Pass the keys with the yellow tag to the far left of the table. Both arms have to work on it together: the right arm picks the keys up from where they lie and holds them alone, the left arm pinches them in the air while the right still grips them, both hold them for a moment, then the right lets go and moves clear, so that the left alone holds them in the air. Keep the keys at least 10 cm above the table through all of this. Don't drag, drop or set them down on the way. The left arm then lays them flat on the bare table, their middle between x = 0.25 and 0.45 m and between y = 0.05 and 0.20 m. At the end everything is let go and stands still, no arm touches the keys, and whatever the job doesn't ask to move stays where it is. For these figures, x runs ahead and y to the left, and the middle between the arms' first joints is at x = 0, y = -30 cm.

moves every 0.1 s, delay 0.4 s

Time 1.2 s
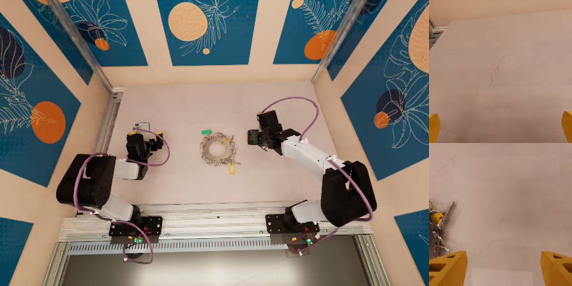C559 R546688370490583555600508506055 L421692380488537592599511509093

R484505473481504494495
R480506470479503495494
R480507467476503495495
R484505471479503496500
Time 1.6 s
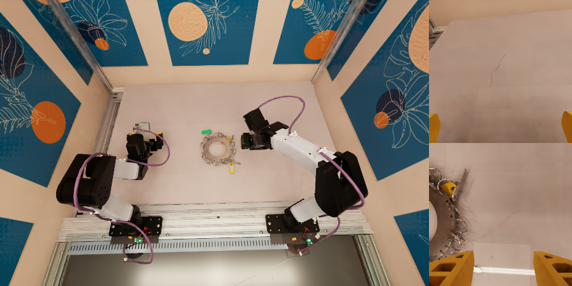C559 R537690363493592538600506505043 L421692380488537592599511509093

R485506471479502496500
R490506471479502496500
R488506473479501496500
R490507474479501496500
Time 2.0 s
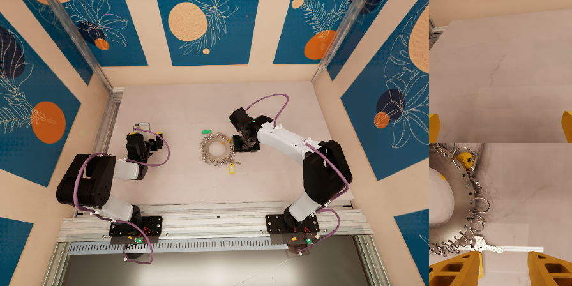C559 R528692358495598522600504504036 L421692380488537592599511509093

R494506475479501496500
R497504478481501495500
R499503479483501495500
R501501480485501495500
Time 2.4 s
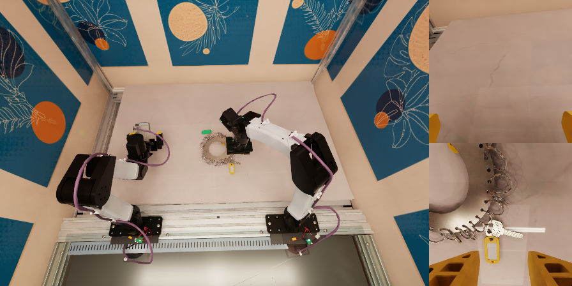C559 R522695353496600506600504503036 L421692380488537592599511509093

R502502481486500496500
R503503482486500496500
R503505483486500495500
R505503484488500495500
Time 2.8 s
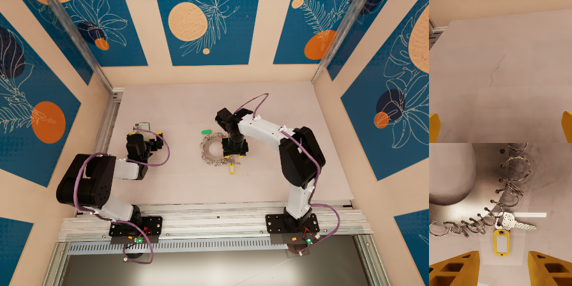C559 R519697351497600493600503503036 L421692380488537592599511509093

R506500486490500496500
R507496486492500496500
R507496488493500496500
R507496488493500496500
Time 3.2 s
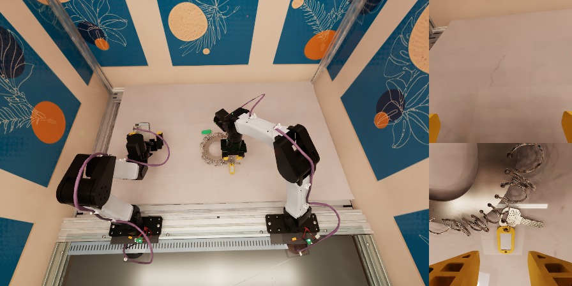C559 R518699349497599486600503503036 L421692380488537592599511509093

R507496489494500496500
R507497489494500496500
R507499490495500496500
R506499492496500497500
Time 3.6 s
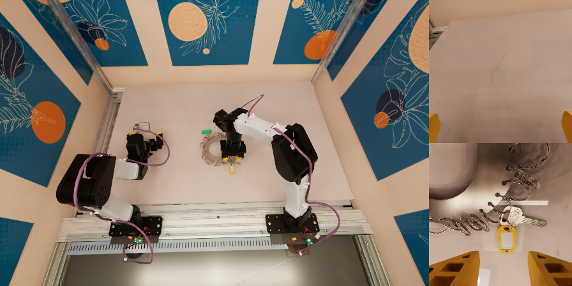C559 R517700349498599483600503502036 L421692380488537592599511509093

R503499495498500498500
R501499498
hold
hold
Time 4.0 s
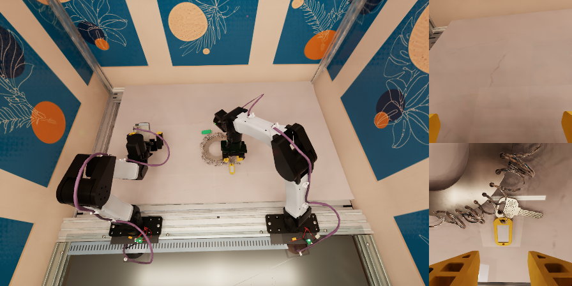C559 R519699347500598480600501502036 L421692380488537592599511509093

hold
R498510499500499500500
R496517497
R496522496500498500500
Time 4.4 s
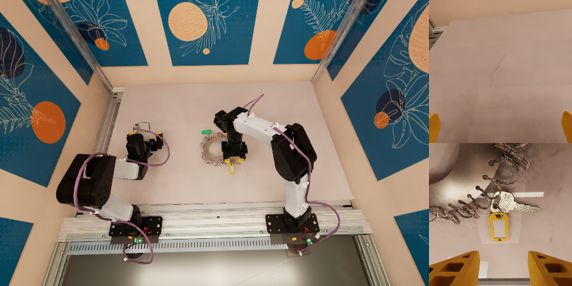C559 R519698346501598478600499502036 L421692380488537592599511509093

R496524497
R497523500
R497520502502500502500
R497518503503500502500
R497516503503500502500
R497516502
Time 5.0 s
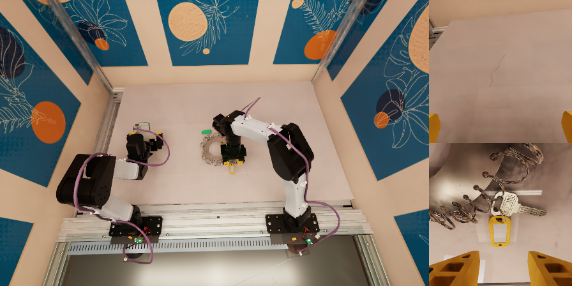C559 R519703344503597476600498504036 L421692380488537592599511509093

R498517502
R498516501
R498513501
R498510502
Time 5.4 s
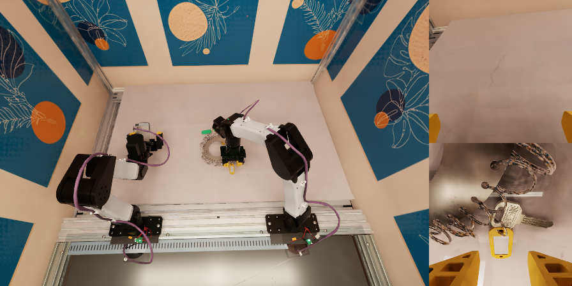C559 R519706344503597477600498504036 L421692380488537592599511509093

R499508502
R499508501
R500506501
R499504502
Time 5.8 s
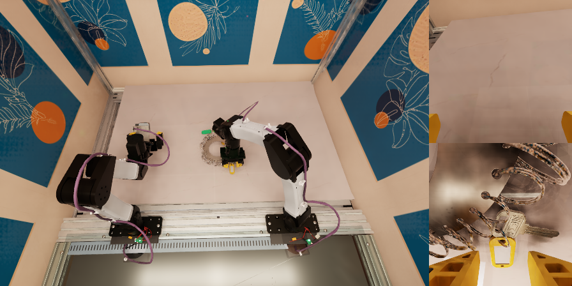C559 R518708344502597477600499504036 L421692380488537592599511509093

R498503502
R498502502
hold
hold
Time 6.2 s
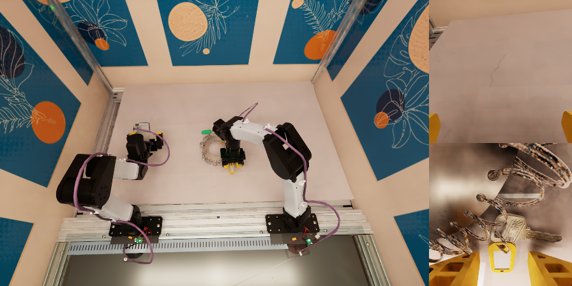C559 R518710344502597478600499504036 L421692380488537592599511509093

hold
hold
R501500499499500500473
R501500499499500500473
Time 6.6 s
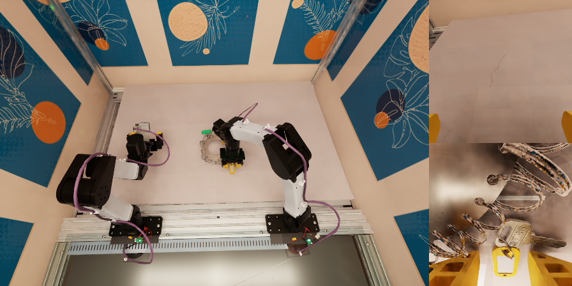C559 R518710344501598479600500505036 L421692380488537592599511509093

R502500499499500499487
R502500499499500499489
R502500499499500499489
R502500499499500499489
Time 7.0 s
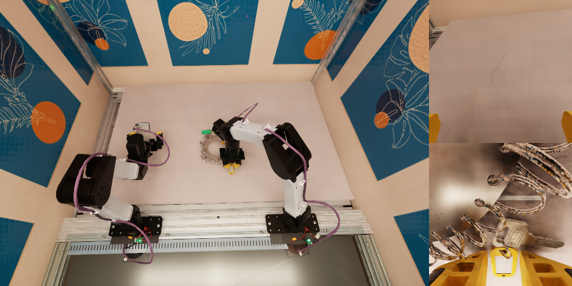C559 R518710344500598479600500504021 L421692380488537592599511509093

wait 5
R504494496 L503497500499499496500
R507488494 L505493500498498491500
R511476492502505503490 L511486500497496484491
R514464490504510506490 L517475503499495479491
R513455492508516511490 L523468505500494476489
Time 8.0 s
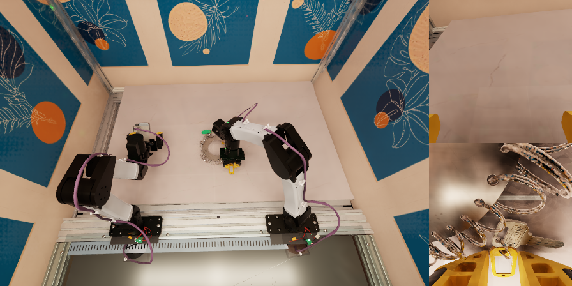C559 R518710344500598479600500504021 L421692380488537592599511509093

R506449503512520515490 L524471503497493474494
R499450512514522517490 L526476500495492473491
R493455518515522518490 L527477499494492473493
R489459524515523519490 L529477498494491474491
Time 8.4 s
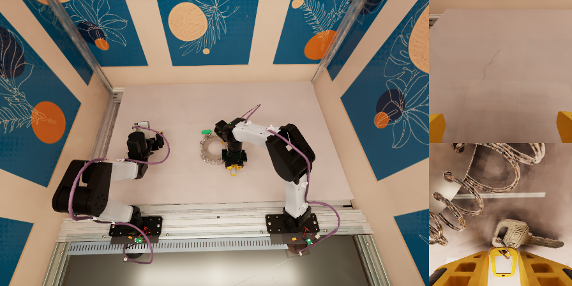C559 R521706341499598479600501498021 L425688379492542590599495511082

R487459528516523520490 L530476498494490474494
R484458534517523521490 L532474498494490474491
R482457537518523521490 L532472497495490473493
R480457540518523521490 L532471497495489473491
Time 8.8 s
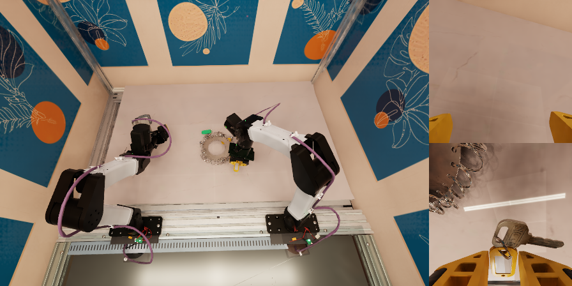C559 R523696343486598489597511481021 L434683380498547588596475515072

R479456542518523521490 L533471497495489473494
R478454545519523522490 L534471498495489474491
R476451548521523522490 L535472498495489474493
R475448551523524523490 L535476499494489474491
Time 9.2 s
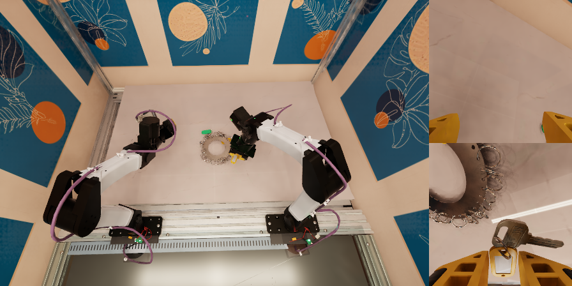C559 R521690349474596502589525461021 L446677380506553585586454523061

R474445553524524523490 L535481499493489475494
R474444554525524523490 L534486500492489475493
R475443553525525522490 L534487500492489475500
R475444552525525522490 L533487500493490475500
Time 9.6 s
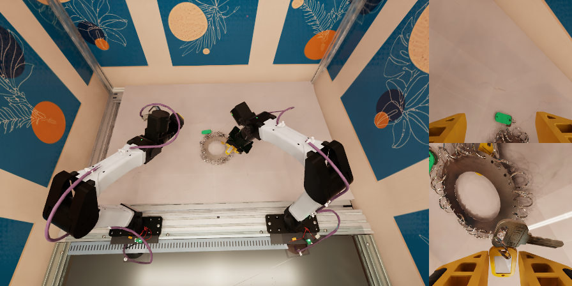C559 R516686358465592516575538446021 L458669379514554583569435530050

R474446550525525521490 L533486501494490475500
R479452540522518517490 L522490501495492482500
R481456538521518517490 L521491502495492483500
R483459536520518516490 L520491503496493483500
